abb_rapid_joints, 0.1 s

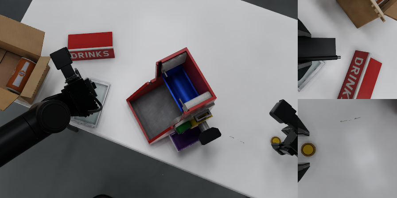R joints -65 -32 94 -60 -27 30 42, 512 -220 53, 5 21 -98, 97 -24 0, 48. L joints -9 46 -33 -92 105 3 69, 397 378 57, 25 33 -91, 80 -60 1, 42. Camera 217 66 1075, 23 11 -97, 42 -91 0
T_ROB_R: MoveAbsJ [-64.5,-32.5,93.8,-60.4,-26.7,29.6,42.4], vmax, fine, tool0;
T_ROB_R: g_MoveTo 48.3;
T_ROB_L: MoveAbsJ [-9.4,45.9,-33.2,-91.9,105.2,2.6,68.9], vmax, fine, tool0;
T_ROB_L: g_MoveTo 42.2;

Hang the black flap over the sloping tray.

T_ROB_R: g_MoveTo 47.4;
T_ROB_L: MoveAbsJ [-9.2,46.0,-33.2,-92.0,105.3,2.7,68.9], vmax, fine, tool0;
T_ROB_L: g_MoveTo 32.6;
